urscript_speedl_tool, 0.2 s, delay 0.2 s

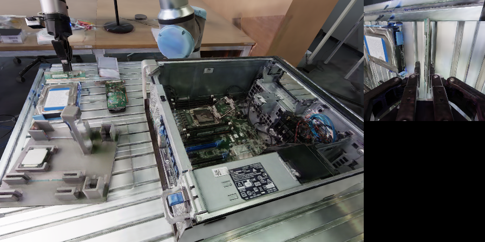R -377 385 588, 17 82 -54, -24 57 79, 15. Camera 418, 9 72 69, 99 -12 0

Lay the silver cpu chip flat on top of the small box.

speedl(in_tool([0.001, 0.010, -0.048, -0.28, 0.00, 0.01]), a=5)
rq_move(199)
